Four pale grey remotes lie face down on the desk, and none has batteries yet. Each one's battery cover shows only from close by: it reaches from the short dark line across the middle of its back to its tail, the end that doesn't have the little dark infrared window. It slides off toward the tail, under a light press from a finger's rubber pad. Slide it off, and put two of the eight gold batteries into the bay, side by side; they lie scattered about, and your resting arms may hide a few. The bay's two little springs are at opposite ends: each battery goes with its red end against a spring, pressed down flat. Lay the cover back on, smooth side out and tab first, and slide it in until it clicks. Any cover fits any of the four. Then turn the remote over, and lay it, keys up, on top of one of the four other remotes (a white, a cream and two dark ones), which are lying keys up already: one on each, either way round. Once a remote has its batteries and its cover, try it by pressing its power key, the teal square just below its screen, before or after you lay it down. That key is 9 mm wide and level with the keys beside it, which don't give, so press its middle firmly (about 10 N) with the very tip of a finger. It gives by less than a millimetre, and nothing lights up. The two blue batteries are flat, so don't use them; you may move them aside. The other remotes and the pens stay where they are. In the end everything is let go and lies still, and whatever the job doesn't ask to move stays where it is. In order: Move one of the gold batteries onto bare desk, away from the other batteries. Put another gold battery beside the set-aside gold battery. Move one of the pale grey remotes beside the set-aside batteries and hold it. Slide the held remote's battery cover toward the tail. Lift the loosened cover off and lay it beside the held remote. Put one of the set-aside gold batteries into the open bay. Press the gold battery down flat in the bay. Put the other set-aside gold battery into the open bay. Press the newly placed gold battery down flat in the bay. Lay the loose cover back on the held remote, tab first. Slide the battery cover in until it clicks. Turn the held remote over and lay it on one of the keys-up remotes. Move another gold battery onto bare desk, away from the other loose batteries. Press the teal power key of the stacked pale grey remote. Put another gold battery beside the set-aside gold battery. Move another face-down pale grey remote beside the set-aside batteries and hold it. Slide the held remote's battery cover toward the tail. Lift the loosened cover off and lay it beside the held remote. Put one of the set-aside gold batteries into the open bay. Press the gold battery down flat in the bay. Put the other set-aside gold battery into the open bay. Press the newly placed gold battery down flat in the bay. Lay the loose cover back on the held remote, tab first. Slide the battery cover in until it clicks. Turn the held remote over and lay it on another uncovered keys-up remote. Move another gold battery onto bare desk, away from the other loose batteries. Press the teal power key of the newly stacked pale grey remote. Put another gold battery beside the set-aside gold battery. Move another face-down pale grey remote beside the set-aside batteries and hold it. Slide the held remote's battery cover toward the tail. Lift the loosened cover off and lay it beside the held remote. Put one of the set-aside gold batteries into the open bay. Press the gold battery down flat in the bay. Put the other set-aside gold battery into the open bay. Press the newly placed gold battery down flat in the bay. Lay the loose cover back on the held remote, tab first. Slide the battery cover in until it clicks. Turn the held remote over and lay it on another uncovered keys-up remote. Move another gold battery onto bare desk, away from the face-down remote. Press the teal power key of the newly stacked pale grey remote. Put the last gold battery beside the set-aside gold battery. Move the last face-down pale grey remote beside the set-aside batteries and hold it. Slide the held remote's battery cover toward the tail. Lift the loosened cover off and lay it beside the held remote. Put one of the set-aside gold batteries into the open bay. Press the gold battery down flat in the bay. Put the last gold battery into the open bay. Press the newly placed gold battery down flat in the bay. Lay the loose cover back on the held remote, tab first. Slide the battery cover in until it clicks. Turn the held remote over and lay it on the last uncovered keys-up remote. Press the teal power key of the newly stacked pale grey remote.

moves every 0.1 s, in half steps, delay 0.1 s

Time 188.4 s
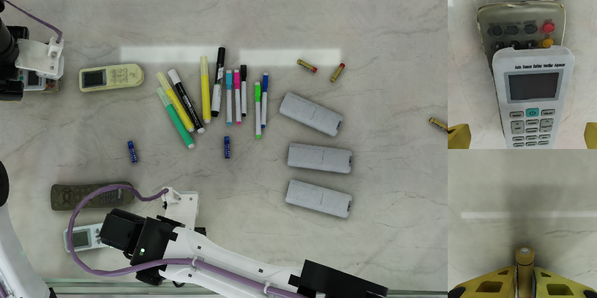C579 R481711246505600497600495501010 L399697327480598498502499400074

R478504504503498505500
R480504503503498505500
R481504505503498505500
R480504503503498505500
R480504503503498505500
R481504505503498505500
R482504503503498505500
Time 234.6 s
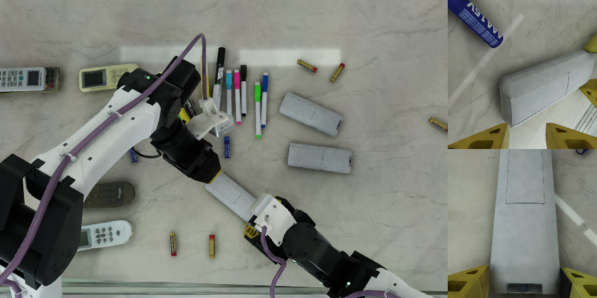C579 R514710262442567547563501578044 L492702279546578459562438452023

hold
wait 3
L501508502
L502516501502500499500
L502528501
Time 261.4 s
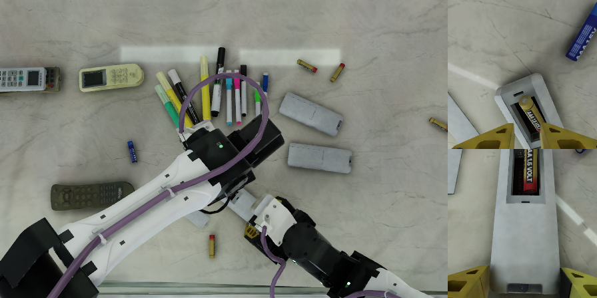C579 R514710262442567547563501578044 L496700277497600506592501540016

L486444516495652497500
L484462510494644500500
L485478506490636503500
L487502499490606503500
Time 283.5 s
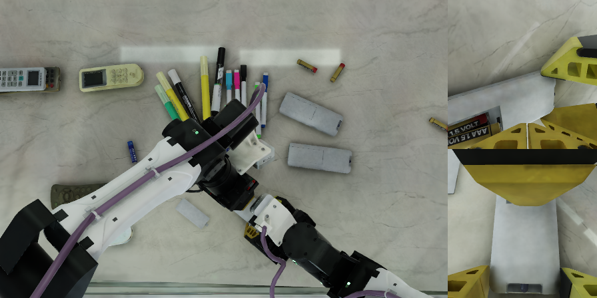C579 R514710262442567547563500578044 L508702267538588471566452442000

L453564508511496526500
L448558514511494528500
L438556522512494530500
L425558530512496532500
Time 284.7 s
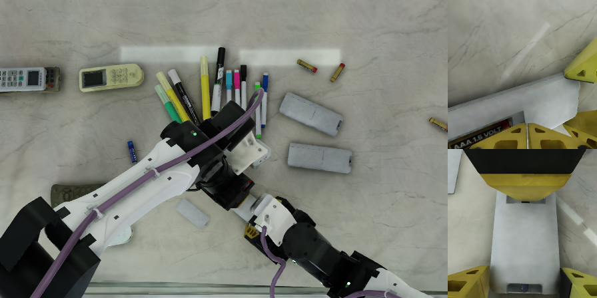C579 R514710262442567547563500578044 L506705269536590475566456438000

L423558528513492534500
L423558528511492534500
L422558526511492536500
L422558526511492536500
L413560533511492536500
L406562537511492536500
L404562537511492536500
L402564538511490536500
L404564535512490538500
L406564535512490538500
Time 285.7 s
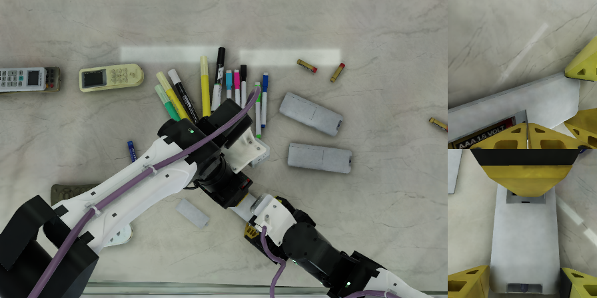C579 R514710262442567547563500578044 L504706271536590475565456438000

L423554522509494533500
L428554510507496533500
L428554510505494534500
L428554510505494534500
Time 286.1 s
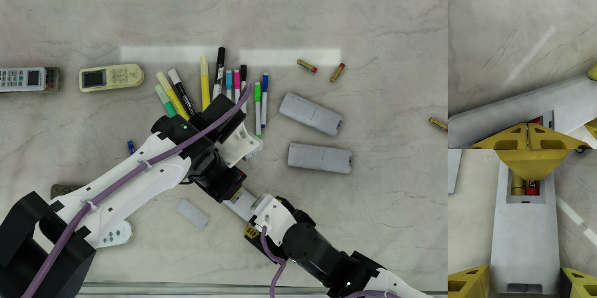C579 R514710262442567547563500578044 L502707273536591478566458438000

L428554510505494534500
L428554510505494534500
L437546506502494531500
L445538504499494529500
L460522498492494525500
L478506493487494520500
L483486490488494516500
L488466485488494511500
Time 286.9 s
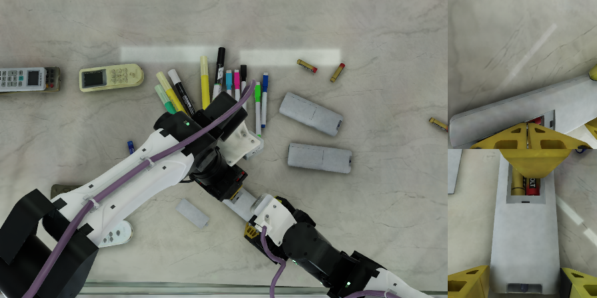C579 R514710262442567547563500578044 L503706274534591477567459438000

L480462478490494511500
L476460477492494510500
L478466479492494508500
L481470482494494508500
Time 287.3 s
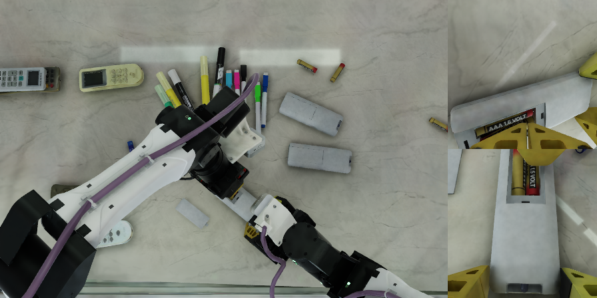C579 R514710262442567547563500578044 L502703274533591475568459439000

L484476488496494507500
L484480486495494505500
L484480488495494505500
L484480488495494505500
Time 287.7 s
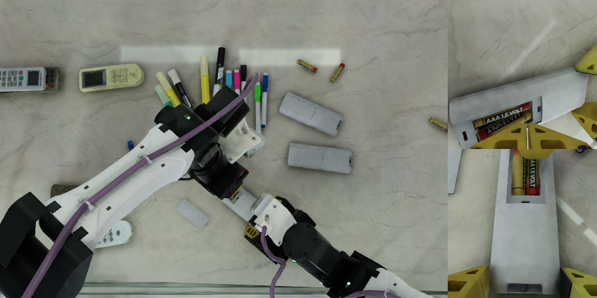C579 R514710262442567547563500578044 L502702273532591475568459439000

L487484489497494505500
L490490492497496505500
L493498496
L493504498
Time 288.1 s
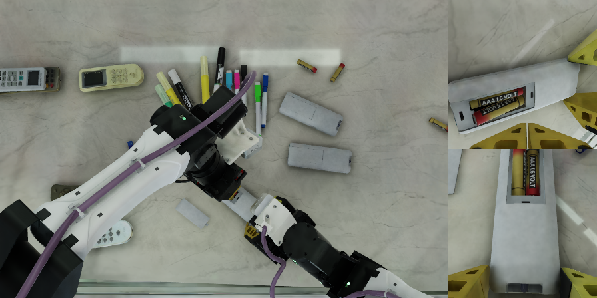C579 R514710262442567547563500578044 L501699272532591474570459442000

L496504501
L499504502
L499504502
L499504502
L499504502
L499504502
L499504502
L499504502
L501504502
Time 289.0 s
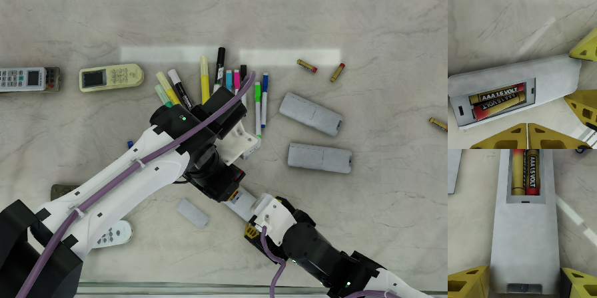C579 R514710262442567547563500578044 L500699271531591474571459442000

L501504502
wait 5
L497506505
L492508508
L484516517
L478524520
L475534525502500499500
L477546523
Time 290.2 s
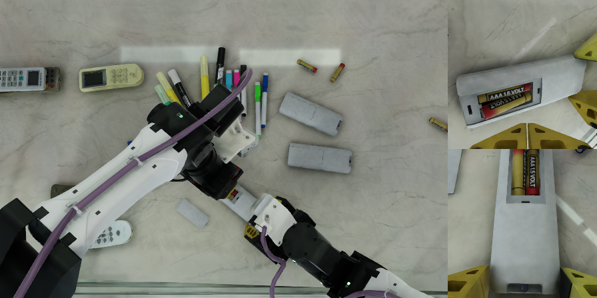C579 R514710262442567547563500578044 L499699273531592475571460442000

L485558512
L489564505
L490560501
L490556501
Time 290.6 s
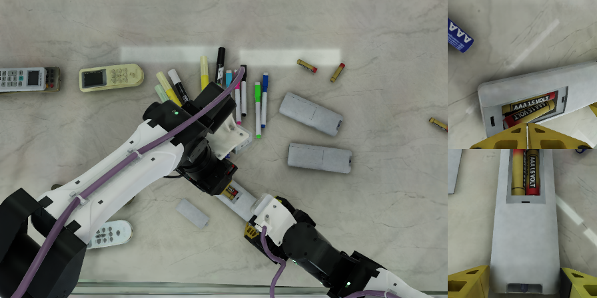C579 R514710262442567547563500578044 L497704275531592475572460443000

L492546502
L490544501
L490538501
L489534499
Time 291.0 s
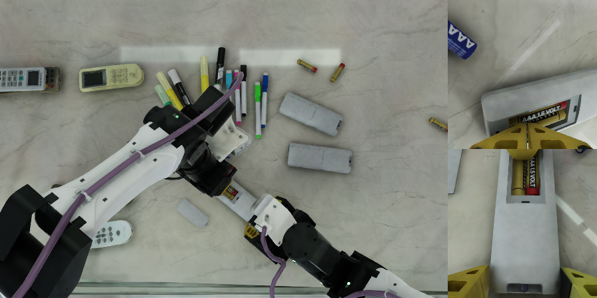C579 R514710262442567547563500578044 L497707275532592475571460442000

L489534497
L489534497
L489534497
L489534497
L489534497
L489534497
L489532497
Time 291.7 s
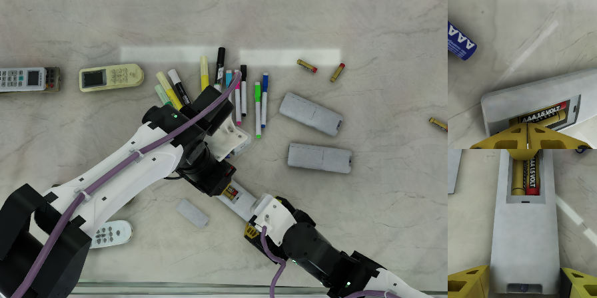C579 R514710262442567547563500578044 L497707275533591475571459443000

L489538497
L488544495
L488550495
L488556495
L488556495500504506500
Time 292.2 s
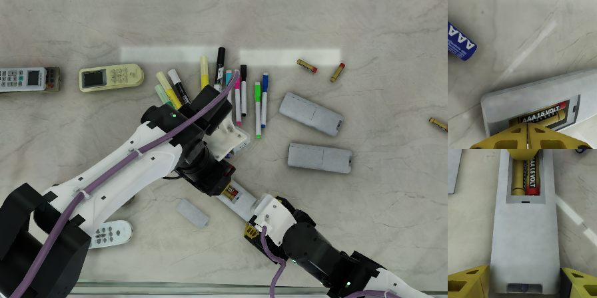C579 R514710262442567547563500578044 L497707275534590474570457443000

L486556495500504506500
L485556498500504508500
L485556498500504508500
L487556497501504510500
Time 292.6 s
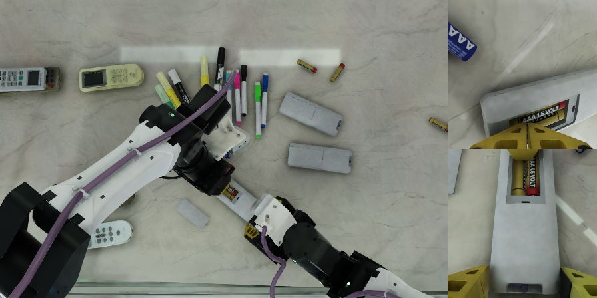C579 R514710262442567547563500578044 L497707275535590474570456444000

L486556495501504510500
L486556495501504510500
L485556498500502508500
L481540492497502511500
L478524485493504514500
L479494485493504514500
L481464490495504514500
L487452497499504511500
L497442505501502504500
L499454502
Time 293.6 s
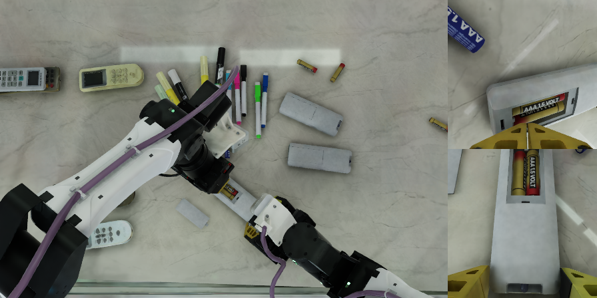C579 R514710262442567547563500578044 L496704276532591474572459444000

L498462499
L497470495
L497470495
L499470496
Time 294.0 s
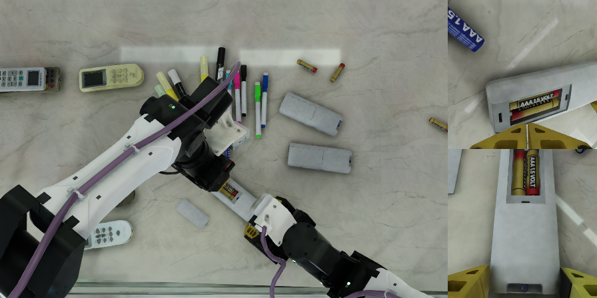C579 R514710262442567547563500578044 L496703276531591474572459444000

L499472498
L500474500
L500478500
L500486500
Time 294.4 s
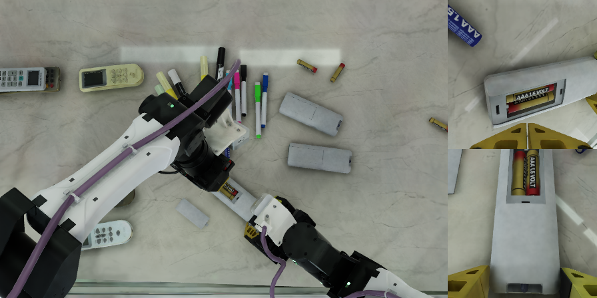C579 R514710262442567547563500578044 L496700276531591474572459443000

L499496498
hold
hold
hold
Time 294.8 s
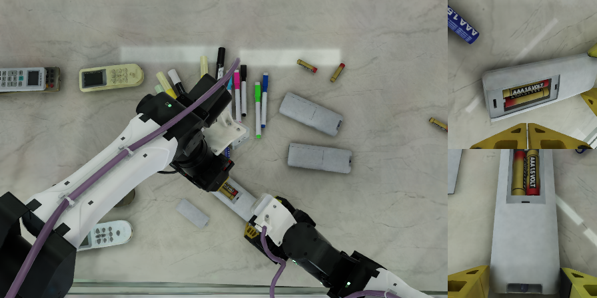C579 R514710262442567547563500578044 L496699276531591474571459443000

L496502499504512501540
L489504497509522502540
L475502492519550503525
L465502486527572501500
L459500478536598495500
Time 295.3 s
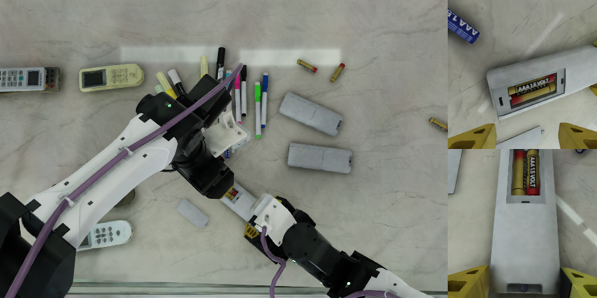C579 R514710262442567547563500578044 L495699276529592475566462435040

L454504466539614490500
L447512462539626484500
L448518468540630479500
L455520477536630472500
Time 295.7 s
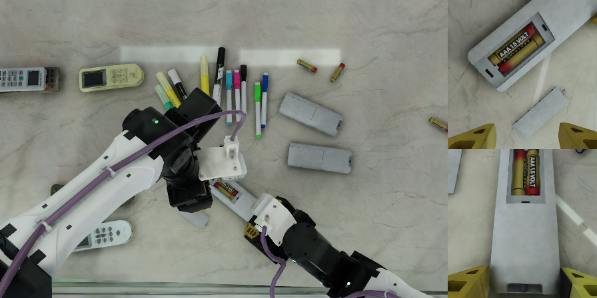C579 R514710262442567547563500578044 L487697270521595479516476404040

L462522483533626467500
L469524492526608466500
L475528492521590468500
L492528494512564474500
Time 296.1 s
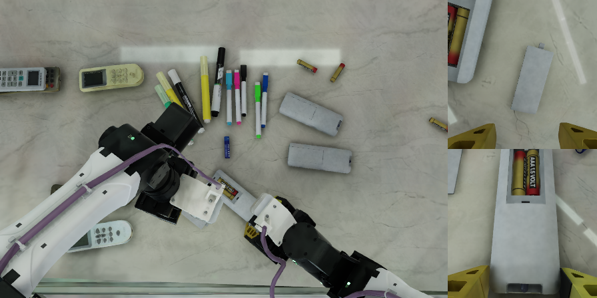C579 R514710262442567547563500578044 L480699266521596480464489408040

L503528495507542478500
L510524497502524483500
L509524496499512488500
L507520494497504490500
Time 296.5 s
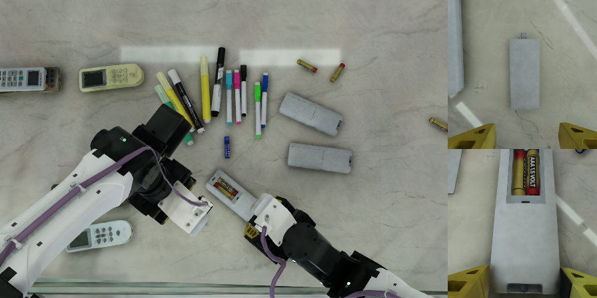C579 R514710262442567547563500578044 L478701266523595480439498421040

L506520492496500493500
L506518492494500493500
L507516494494498493500
L506516492494498493500
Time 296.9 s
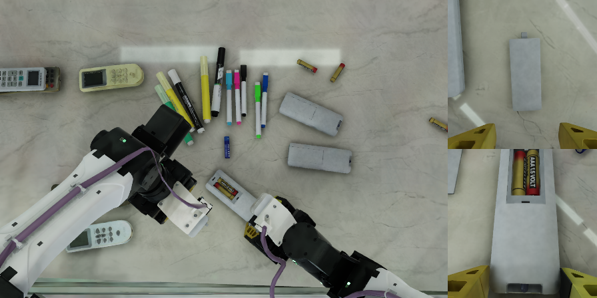C579 R514710262442567547563500578044 L478701266523595481437499422040

L504514493495498495500
L503512495495498497500
L502508499
L500508500
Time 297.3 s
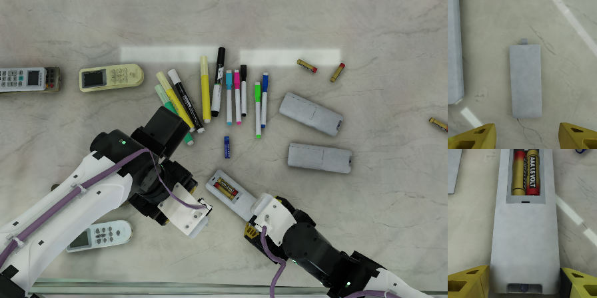C579 R514710262442567547563500578044 L479702266527594480438501422040

L497508497
L497508497
L497504497
hold
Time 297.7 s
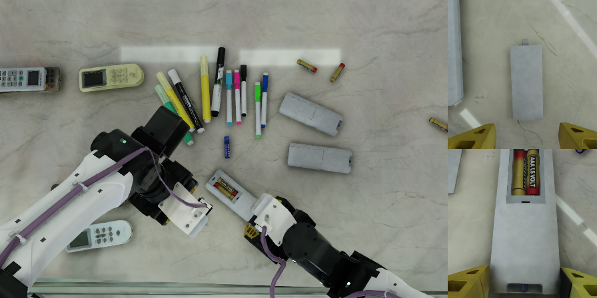C579 R514710262442567547563500578044 L479703266527594479438500422040

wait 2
L500504500501500504500
L500510500503498505500
L501520502508498508500
L501528504511496512500
L500532506512496513500
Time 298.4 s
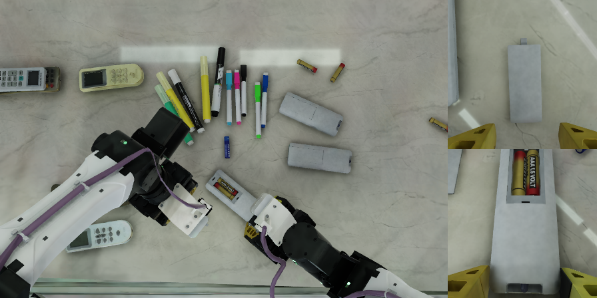C579 R514710262442567547563500578044 L478705265526594479438500421040

L500534506510496514500
L498530509509496510500
L498524509508496508500
L499516511508496506500
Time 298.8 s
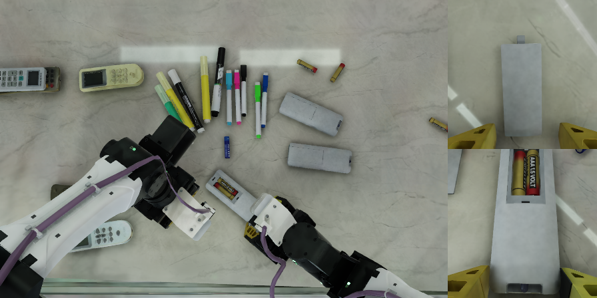C579 R514710262442567547563500578044 L478709265523595480439498421040

L501512510508498506500
L500508508508498506500
L500506506506498507500
L497504505506498507500
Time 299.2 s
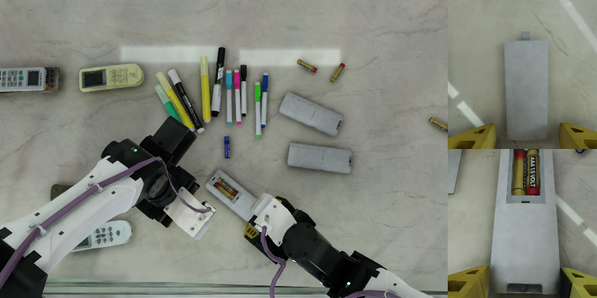C579 R514710262442567547563500578044 L479711265523596482439499421040

L497504505506498507500
L497504505506498507500
L499502502503500505500
L499502502503500505500
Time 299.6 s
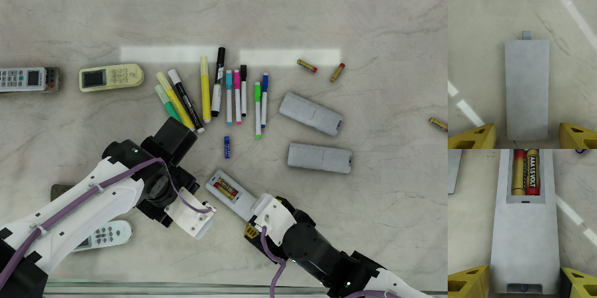C579 R514710262442567547563500578044 L479711265522596482440499420040

L499502502
L499502502503500505480
L499502502503500505480
L496502501501500504489
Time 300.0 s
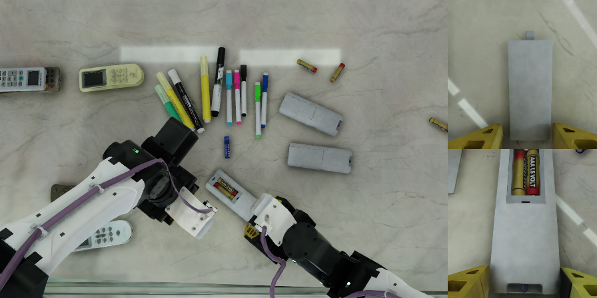C579 R514710262442567547563500578044 L479711266522596483440500420028

L494502500
L494502500
L496502499
L493494496499500504506
L490486492498500507500
L489466490498500507500
L487446489496500507500
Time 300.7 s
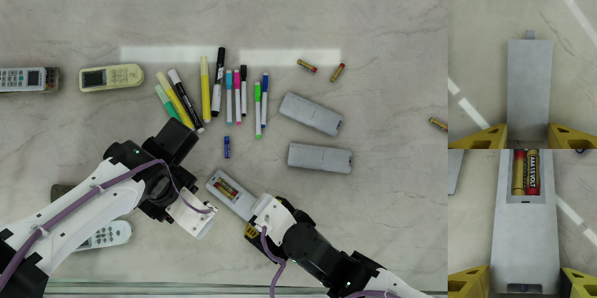C579 R514710262442567547563500578044 L479711266522596483440500420025

L493434496497500505500
L506422509
L521432526502502499500
L530444536501502502500
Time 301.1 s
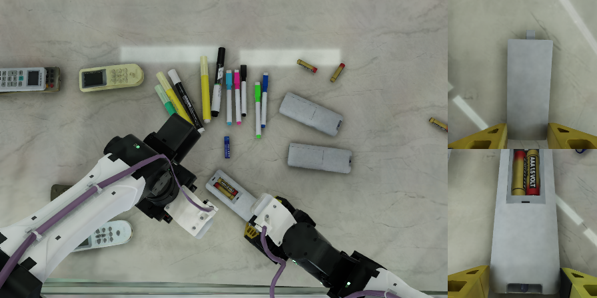C579 R514710262442567547563500578044 L479706266518597482440497420025

L538464544497504505500
L541484545494504508500
L532498537492502508500
L526500530494502508500
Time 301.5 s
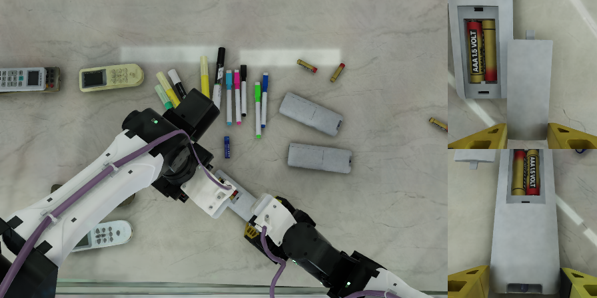C579 R514710262442567547563500578044 L486702276517597484438498421025

L517504518495502505500
L511506512495500503500
L505504503
L505500505
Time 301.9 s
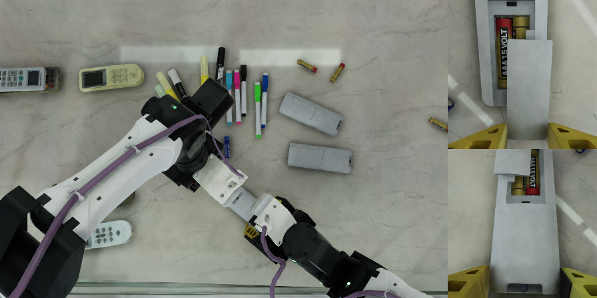C579 R514710262442567547563500578044 L489705279514597483438495422025

L505494505
L505494505
L505494503
L505494503
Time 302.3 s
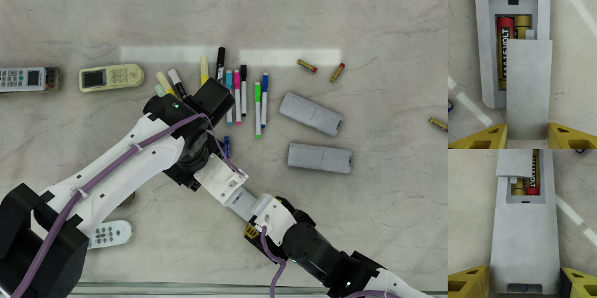C579 R514710262442567547563500578044 L489706279514597482438494422025

L505494503
L505494503
L502492501
L501492498
L499494496
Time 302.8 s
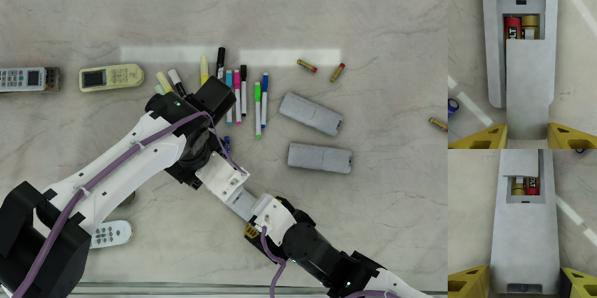C579 R514710262442567547563500578044 L490706280514597482438495422025

L499494496
L499496496
L499496498
hold
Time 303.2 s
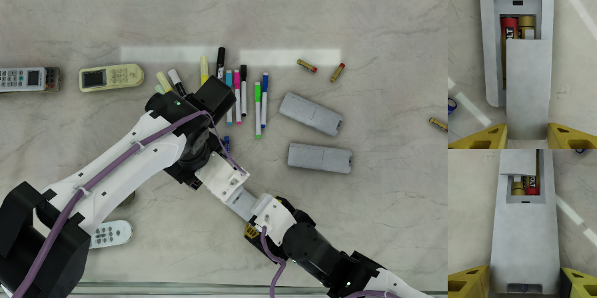C579 R514710262442567547563500578044 L489705280513597481438494422025

hold
L504498499
L504498499
L502498499
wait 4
